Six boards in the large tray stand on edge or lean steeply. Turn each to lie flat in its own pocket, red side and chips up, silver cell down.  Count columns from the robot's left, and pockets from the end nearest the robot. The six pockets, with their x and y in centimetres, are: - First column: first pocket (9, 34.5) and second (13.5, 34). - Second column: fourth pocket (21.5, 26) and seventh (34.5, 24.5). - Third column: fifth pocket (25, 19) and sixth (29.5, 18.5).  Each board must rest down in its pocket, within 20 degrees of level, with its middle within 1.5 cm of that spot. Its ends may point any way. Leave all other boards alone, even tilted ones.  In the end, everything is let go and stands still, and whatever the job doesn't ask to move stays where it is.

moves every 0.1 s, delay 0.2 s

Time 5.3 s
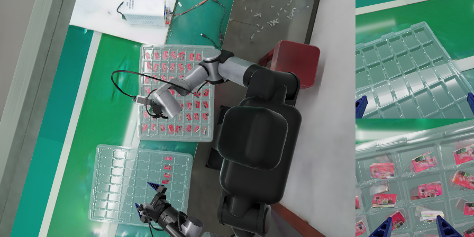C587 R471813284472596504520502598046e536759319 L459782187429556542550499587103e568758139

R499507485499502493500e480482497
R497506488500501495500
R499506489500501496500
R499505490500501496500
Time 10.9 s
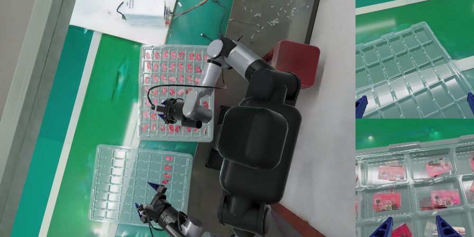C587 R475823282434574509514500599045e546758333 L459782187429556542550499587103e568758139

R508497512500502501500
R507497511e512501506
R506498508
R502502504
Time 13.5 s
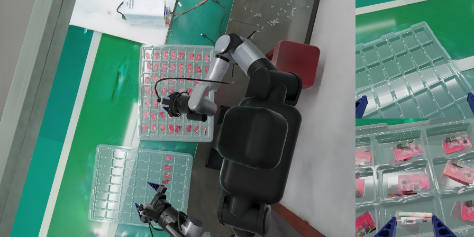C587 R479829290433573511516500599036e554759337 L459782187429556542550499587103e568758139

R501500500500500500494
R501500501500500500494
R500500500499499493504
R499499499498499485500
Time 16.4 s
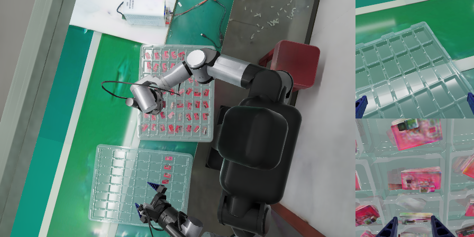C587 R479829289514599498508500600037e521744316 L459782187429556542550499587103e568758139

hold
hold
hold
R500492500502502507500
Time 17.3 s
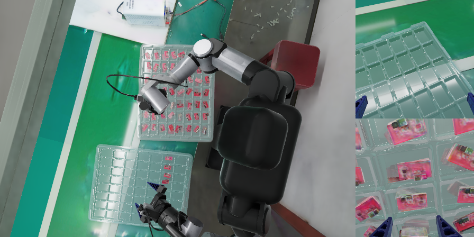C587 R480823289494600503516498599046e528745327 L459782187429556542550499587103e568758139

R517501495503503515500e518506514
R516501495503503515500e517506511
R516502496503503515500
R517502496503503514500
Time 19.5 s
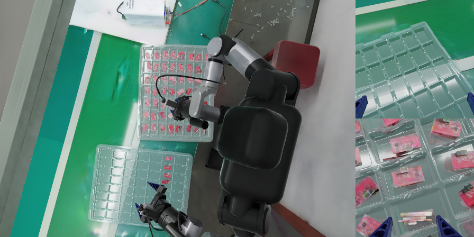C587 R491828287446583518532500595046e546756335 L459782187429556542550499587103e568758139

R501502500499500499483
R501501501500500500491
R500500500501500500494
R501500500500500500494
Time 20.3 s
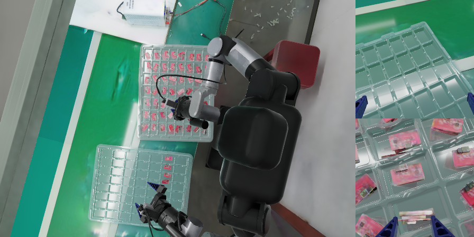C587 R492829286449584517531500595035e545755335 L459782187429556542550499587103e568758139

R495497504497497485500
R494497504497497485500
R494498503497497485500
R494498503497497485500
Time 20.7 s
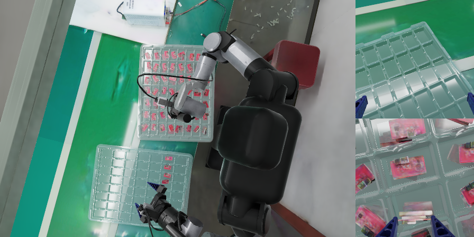C587 R492828287470595509524498597035e540750336 L459782187429556542550499587103e568758139

R495499502497497485500
R494499503497497485500
R495500503497497484500
R495500503497498484500
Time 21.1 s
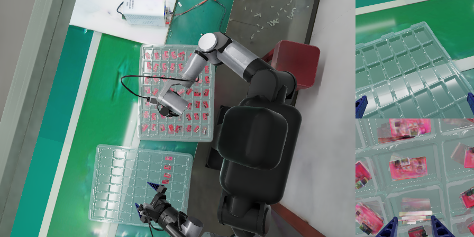C587 R491828287494600504517498599035e533746332 L459782187429556542550499587103e568758139

R496501502497497484500
R496502502497497484500
R497502502497498484500
R497501502499500491500
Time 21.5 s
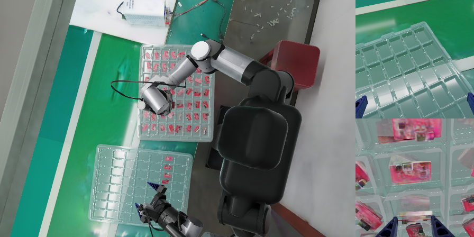C587 R491829288518598499510499600035e525744324 L459782187429556542550499587103e568758139

R498500502
hold
hold
hold
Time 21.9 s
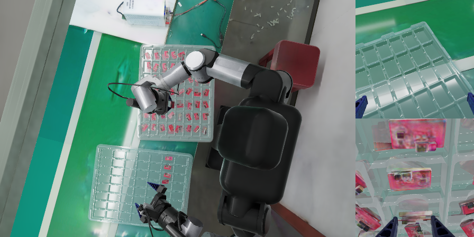C587 R490829288529596498509500600035e520743315 L459782187429556542550499587103e568758139

R500500500499500500514
R500500500500500500513
R500500500500500500508
hold
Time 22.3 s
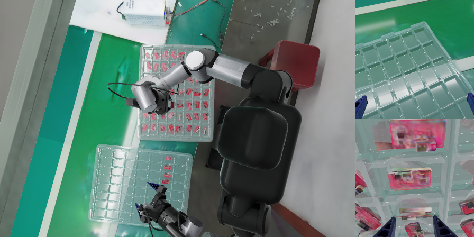C587 R490829288529596497509500600043e520743315 L459782187429556542550499587103e568758139

hold
hold
R501492499500499508500
R501483498501498516500
R507484491500497519500
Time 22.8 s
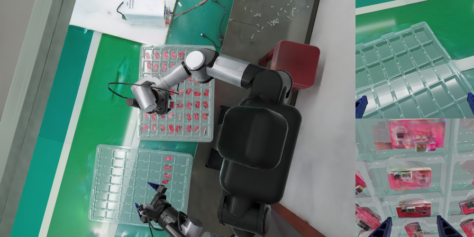C587 R490828288527596498509500600047e521743317 L459782187429556542550499587103e568758139

R512489483500497519500
R515495482500496518500
R515499482500496518500e517503518
R516500484500497517500e517505514
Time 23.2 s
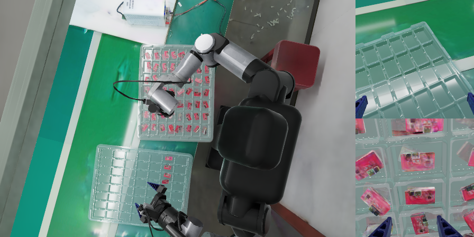C587 R492823285499600500508500600047e530743332 L459782187429556542550499587103e568758139

R517500484500496517500
R517501483500497517500
R517502483500497516500
R513502489500498509500
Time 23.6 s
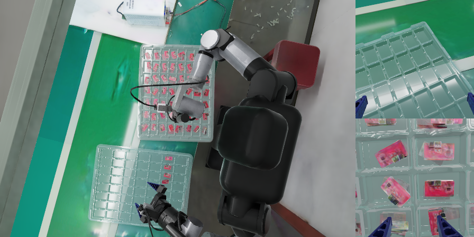C587 R496822279472596501505501600047e537746337 L459782187429556542550499587103e568758139

R512500491500498509500
R506497493501499514500
R512500491500498509500
R507504495500499503500
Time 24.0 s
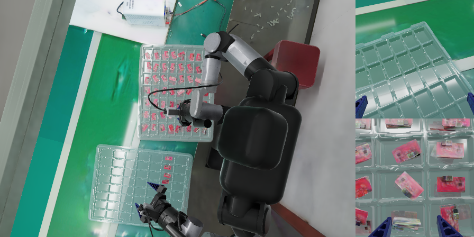C587 R499822275453588501502500600047e542751337 L459782187429556542550499587103e568758139

R503507499
R501508500
R501508500
R501507500
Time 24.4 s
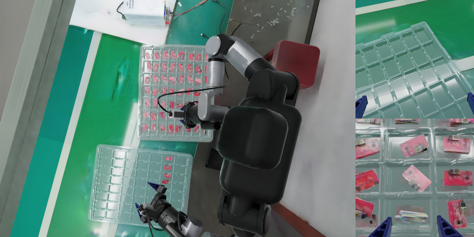C587 R501823274448586501501500600047e544753336 L459782187429556542550499587103e568758139

R501506500
R501504500
hold
hold
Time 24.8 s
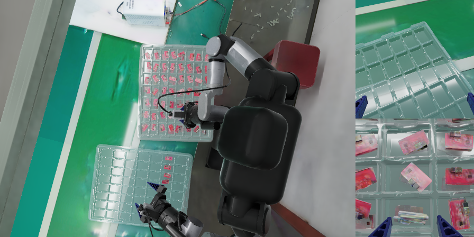C587 R501825274448586501501500600047e545754336 L459782187429556542550499587103e568758139

hold
R501501499500506500500
R502501498500512500500
R501500496500513500500
R501501497500513500500
R500505498499508500500
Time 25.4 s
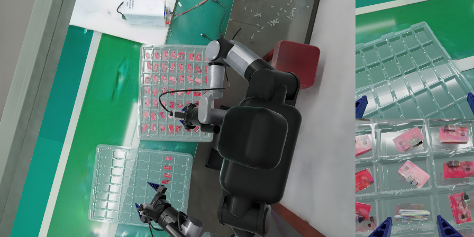C587 R502826273449586507512500599047e545757332 L459782187429556542550499587103e568758139

R500510499
R499508501
R500505501
R500502500500500500481
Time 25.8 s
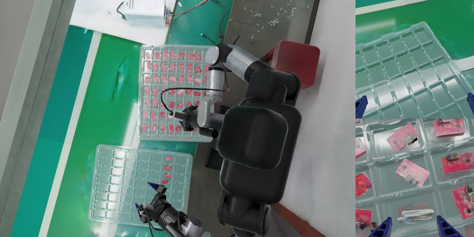C587 R502828272450586511522501598047e545761328 L459782187429556542550499587103e568758139

R501501500501500500481
R501500500500500500490
R500500500500500500492
R500500500500500500492
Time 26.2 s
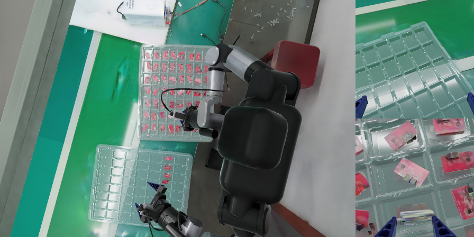C587 R502829273450586511522500598037e545761328 L459782187429556542550499587103e568758139

R500500500500500500492
R500499500499499492490
R499498499498498485490
R496498500497498484490
R495497500497498484490e479482501
R495497501498499483490e478482499
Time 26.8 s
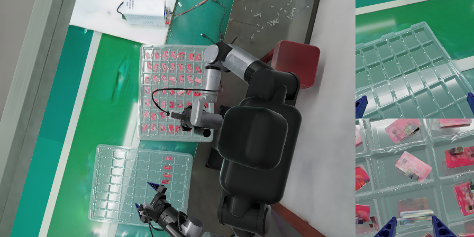C587 R503829272463592508519499598037e542758328 L459782187429556542550499587103e568758139

R493498501498498484490
R492498500497499484490
R494498500498499484490
R494499500498499484490
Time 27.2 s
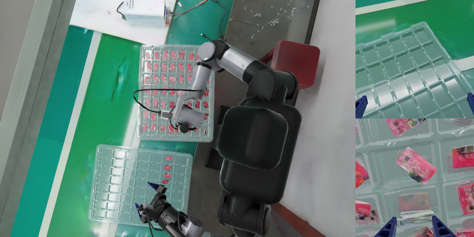C587 R503829272488599503515499599037e534752327 L459782187429556542550499587103e568758139

R495500500497499484490e481488486
R495500501498499484490e480487483
R495500502499498483490
R497502501498499483490
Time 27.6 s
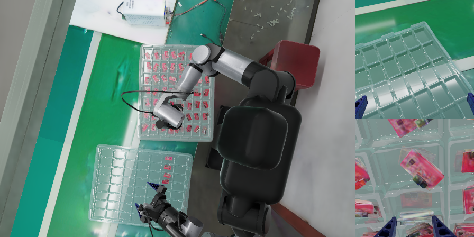C587 R502829271513599499511500599037e527749321 L459782187429556542550499587103e568758139

R496503501498500483490
R497501501499500490490
R497499501
hold
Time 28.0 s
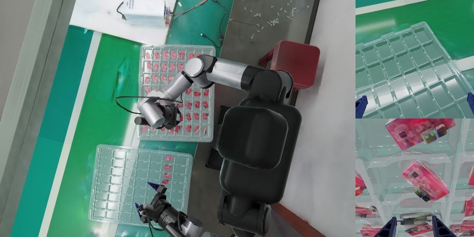C587 R501830271537593497508500600037e521747310 L459782187429556542550499587103e568758139

hold
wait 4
R500500500500500500514
R500500500500500500509
hold
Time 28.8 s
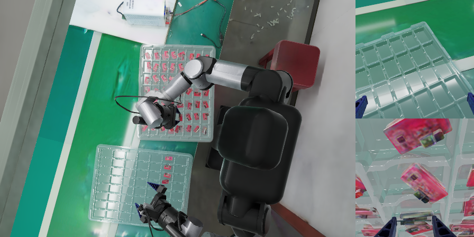C587 R501829271537593497508500600039e520746308 L459782187429556542550499587103e568758139

hold
hold
hold
R501492499500508500500
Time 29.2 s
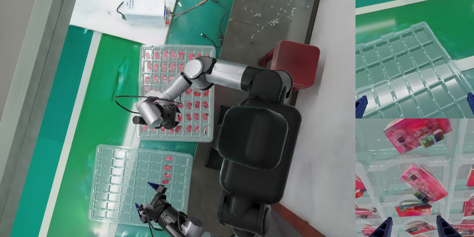C587 R501829271537593497508500600046e520746309 L459782187429556542550499587103e568758139

R503483498500515499500
R515484490499516499500
R526489482499516499500
R519495487498508499500e506497517
R518499487498508499500e505496516
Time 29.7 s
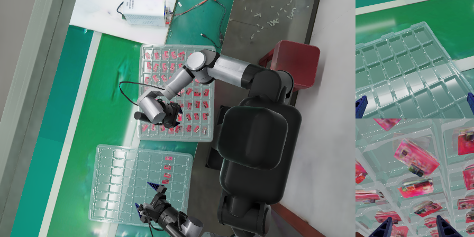C587 R505824269537592489530499595046e523746316 L459782187429556542550499587103e568758139

R524501486501514499500
R531501481499515499500
R527501483499513499500
R519500487499509499500
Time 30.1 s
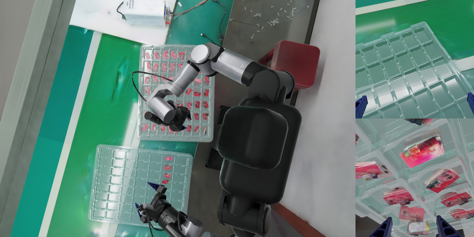C587 R513823263535592481547500588046e527747323 L459782187429556542550499587103e568758139

R515500490499508500500
R513499492499509500500
R513499492499508499500
R509499493499507499500
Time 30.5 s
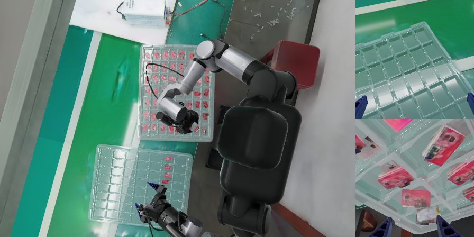C587 R521823258533591475561500579046e533750328 L459782187429556542550499587103e568758139

R505503497500503500500
R501506499
R501507499
R502508499
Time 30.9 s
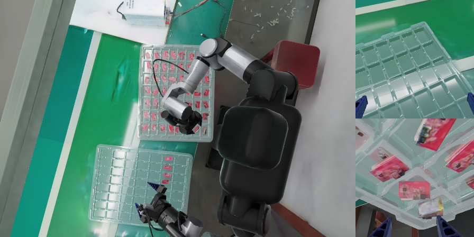C587 R524823256531591472566500575046e536752330 L459782187429556542550499587103e568758139

R502508500
R502506500
R501504500
R501502499
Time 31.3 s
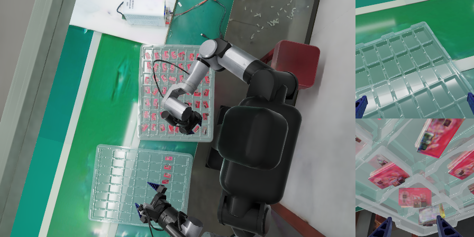C587 R524825256531591472566500575046e536753329 L459782187429556542550499587103e568758139

R502502499
R502502499
R502501499
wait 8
R501505500499504500500
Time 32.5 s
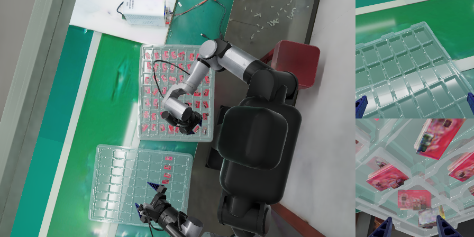C587 R524826256531591472566500575046e536753329 L459782187429556542550499587103e568758139

R502509499499507500500
R501506501500504500500
R500503500
R499504500
R500504501501500500482
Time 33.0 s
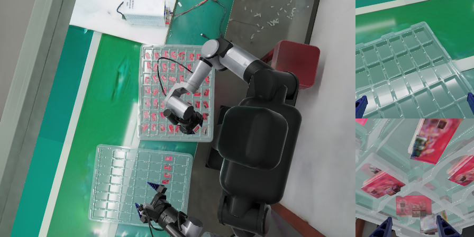C587 R525828255530591470571501571046e538754330 L459782187429556542550499587103e568758139

R500502501501500499482
R499501500500500500491
R499500501500500500494
R499500501500500500494
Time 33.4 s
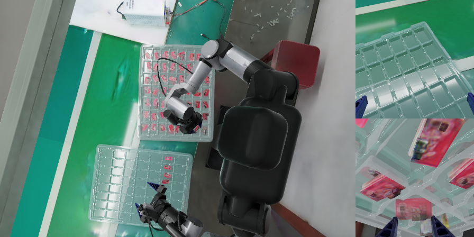C587 R525829255530591470570500571035e538754329 L459782187429556542550499587103e568758139

R500500501500500500494
R500499501502494505504
R499498500505487510500
R499498499506485511500
R500498498505485511500
R501499499505484511500
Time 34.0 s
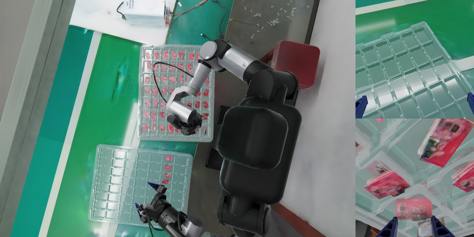C587 R524829255524594478562503579035e536754328 L459782187429556542550499587103e568758139

R501498498505484511500
R500499498505484511500
R500500499505484511500
R500500500505484511500
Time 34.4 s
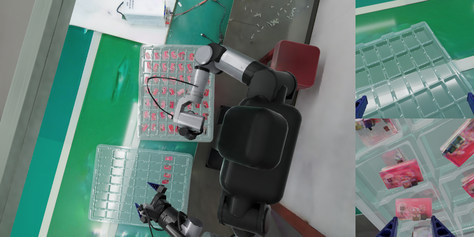C587 R524829255512599489542505591035e532752324 L459782187429556542550499587103e568758139

R501501500505484511500
R501502500506484511500
R501503500506485511500
R500501500503491506500
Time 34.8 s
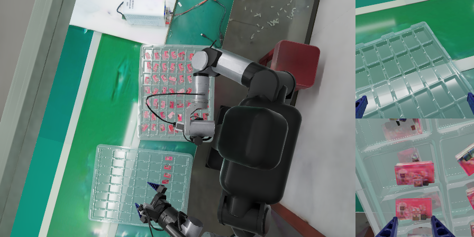C587 R524830254497600498519503598035e529752320 L459782187429556542550499587103e568758139

hold
R499499501
hold
hold
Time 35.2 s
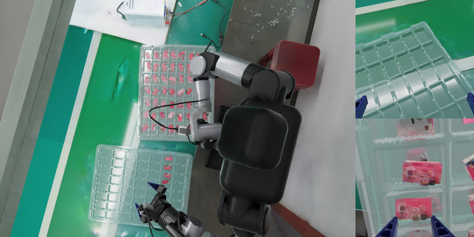C587 R525830254489599501508500600035e527752317 L459782187429556542550499587103e568758139

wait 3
R499500501500500500514
R499500501500500500513
R499500500500500500508
hold
hold
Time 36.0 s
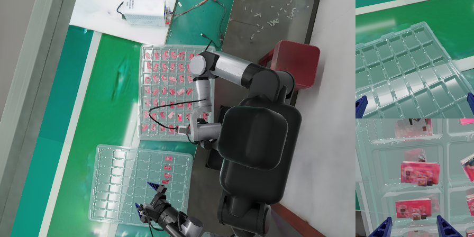C587 R524830254489599501508500600047e527752318 L459782187429556542550499587103e568758139

hold
R501492499499503497500
R503483499499505494500
R510482500499505494500
R519484499499505494500
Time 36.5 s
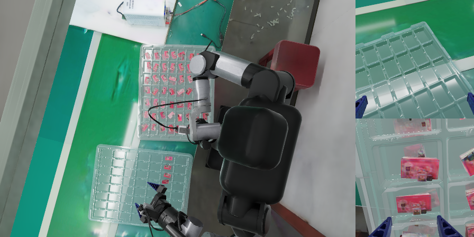C587 R525828254493600501511500599047e527751318 L459782187429556542550499587103e568758139

R520490499499505494500e496493503
R514496498498504495500e495491503
R509499501499503496500
R506503501
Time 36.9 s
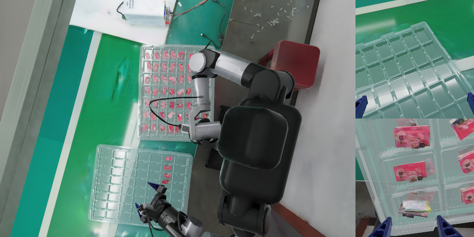C587 R532822254502600499518501598047e526749319 L459782187429556542550499587103e568758139

R502505500
R500507500e497497499
R501508500e497496498
R500507502
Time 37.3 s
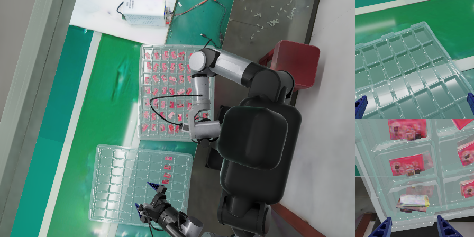C587 R534823254505600498520501598047e526748320 L459782187429556542550499587103e568758139

R500506502
R500503501
hold
hold
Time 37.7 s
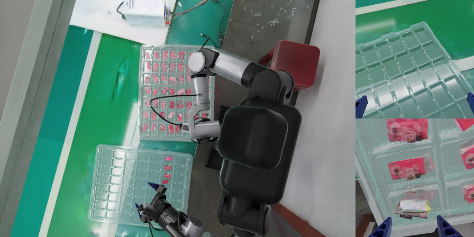C587 R534826254505600498520501598047e525748320 L459782187429556542550499587103e568758139

hold
R502502499501507500500
R504502497501515500500
R503505497500509500500
R501507498
R501507499
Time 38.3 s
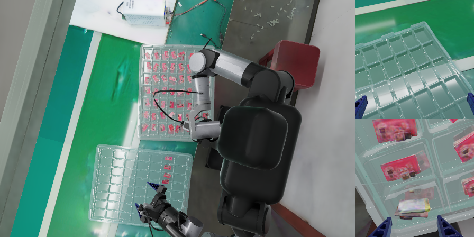C587 R534827254505600499532500595047e526749319 L459782187429556542550499587103e568758139

R501505500
R500504500
R500502500500500500481
R500501500500500500481
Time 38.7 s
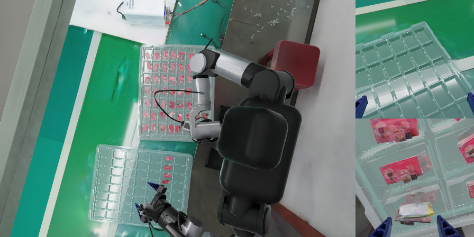C587 R535829253505600499532500595047e527750319 L459782187429556542550499587103e568758139

R501501499500500500490
R501501499500500500492
R501501500500500500492
R501501500500500500492
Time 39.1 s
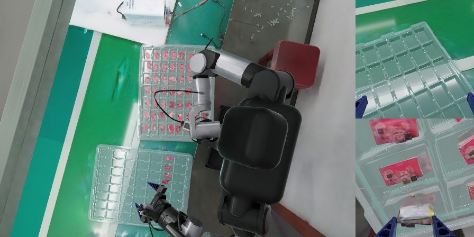C587 R534829253504600499532500595037e527750319 L459782187429556542550499587103e568758139

R501499500498497493490
R501498501497494485490
R495498503497494484490
R495498501496494485490
R497499500497493485490
R497500500497493485490
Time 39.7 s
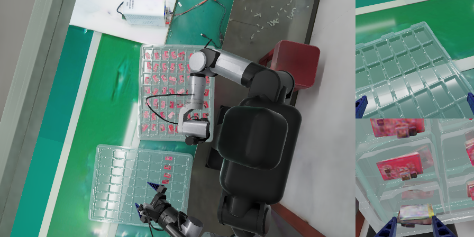C587 R536828254526597496522499598037e526749319 L459782187429556542550499587103e568758139

R496502501497494484490
R496503501497494484490
R496502500499497491490
R497501500
